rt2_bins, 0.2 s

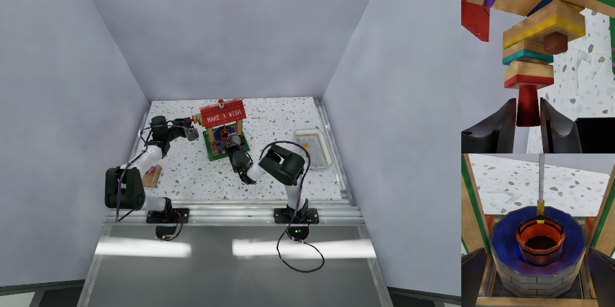R 352 13 136, 95 30 8, 30 -95 3, 85. L 415 203 208, 72 -64 -25, -45 -16 -88, 18. Camera -208 -47 932, 51 5 -86, 1 -100 -5

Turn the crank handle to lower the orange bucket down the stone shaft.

0 128 128 128 128 128 128 0 123 127 133 126 128 126 222
